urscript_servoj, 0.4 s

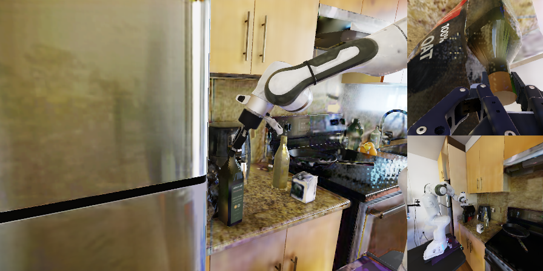R joints 53 -20 -25 -137 9 143 -40, 469 279 285, 23 37 -90, -86 51 -1, 32. Camera -168 653 507, 90 -37 -22, -38 -93 1
servoj([0.9303, -0.3461, -0.4376, -2.3884, 0.1513, 2.4899, -0.7036])
rq_move(162)

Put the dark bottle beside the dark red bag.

servoj([0.9431, -0.3362, -0.4496, -2.3794, 0.1862, 2.4842, -0.7451])
rq_move(254)
